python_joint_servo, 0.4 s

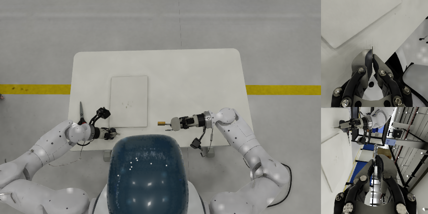R joints -45 -41 26 -80 -124 24 -70, 368 -83 219, -19 98 -3, -17 0 99, 7. L joints 46 -26 -14 -94 -8 -14 -35, 366 201 40, 17 -66 -74, -40 -73 55, 2. Camera 29 -18 1306, 36 -1 -93, 2 -100 2
right.servo_j([-0.777, -0.711, 0.461, -1.392, -2.162, 0.426, -1.228])
right.gripper.move(0.007)
left.servo_j([0.801, -0.454, -0.240, -1.637, -0.139, -0.249, -0.610])
left.gripper.move(0.002)

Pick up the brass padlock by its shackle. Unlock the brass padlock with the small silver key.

right.gripper.move(0.000)
left.servo_j([0.809, -0.453, -0.241, -1.633, -0.130, -0.237, -0.608])
left.gripper.move(0.025)
